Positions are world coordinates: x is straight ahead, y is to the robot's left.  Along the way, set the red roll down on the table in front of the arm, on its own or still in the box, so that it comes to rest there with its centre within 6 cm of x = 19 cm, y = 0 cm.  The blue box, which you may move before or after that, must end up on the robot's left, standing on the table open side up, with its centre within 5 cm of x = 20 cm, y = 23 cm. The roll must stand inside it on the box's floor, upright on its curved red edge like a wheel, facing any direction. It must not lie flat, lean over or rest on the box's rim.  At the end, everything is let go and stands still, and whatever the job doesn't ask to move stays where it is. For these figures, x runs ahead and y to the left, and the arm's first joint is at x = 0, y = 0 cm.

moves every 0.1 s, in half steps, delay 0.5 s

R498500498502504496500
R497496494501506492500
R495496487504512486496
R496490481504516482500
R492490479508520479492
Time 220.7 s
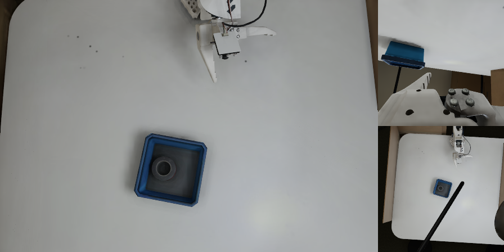C579 R515629294509553416402488482114

R491490477509526475494
R489490475507526475491
R491492475509526475494
R489490475509528475491
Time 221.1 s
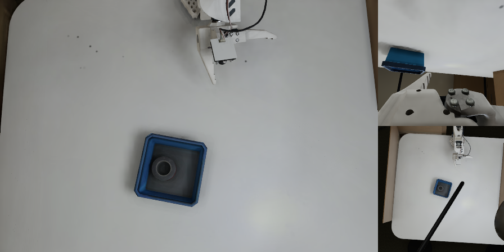C579 R514630293508558419401494486112

R489488475507528477494
R489488475507528477491
R487490474507528477494
R487490474509530477492
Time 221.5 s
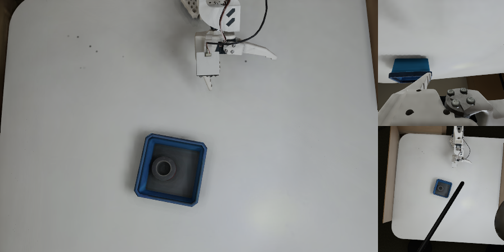C579 R513630290504565424401510504103

R487492476509530477494
R487492476508530479492
R487494476508530479494
R485492476508530479492
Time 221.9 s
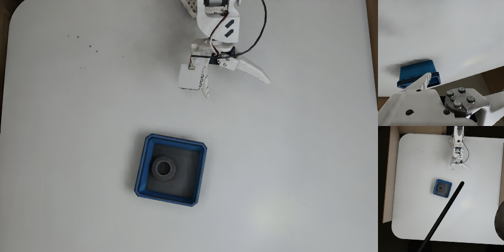C579 R511629285501570429406526524093

R484494478508532479494
R485494476506532481492
R484494478508532481494
R482494478508532481492
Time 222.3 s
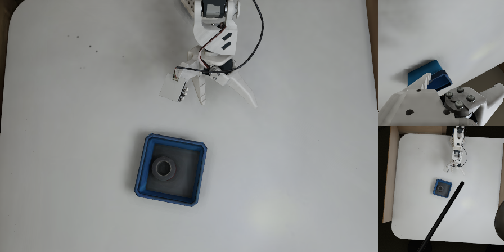C579 R508629281498576435418536545084

R483494476506532483494
R482496478506532483491
R482494478506534483494
R482496478508534483492
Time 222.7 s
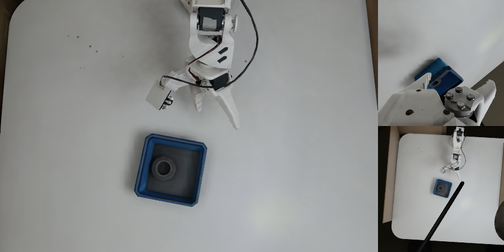C579 R506628278496582443436542564075

R482496478506534485494
R480496478506534485492
R480496478506534485494
R480496480506532487492
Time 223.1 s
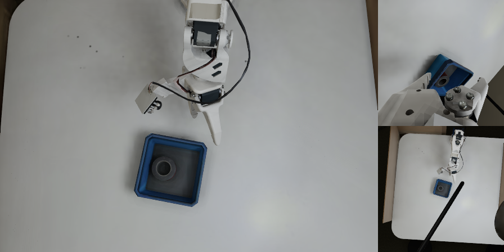C579 R503628274495586450458543580066

R484496482503526490494
R486494484503524492500
R485494486503522492494
R485496486501522492495
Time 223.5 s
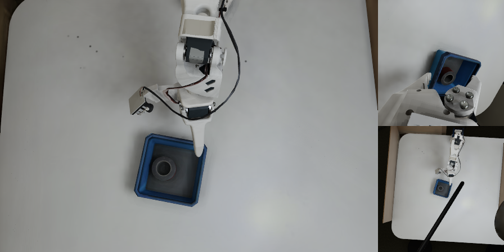C579 R499629270494591458483540590057

R487496486501522492500
R489496489501518494500
R493494491498510498500
R496496496
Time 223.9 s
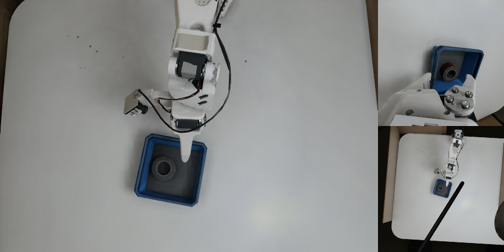C579 R497629268494593465502535594050

R496496496
R496498498
R496498498
hold
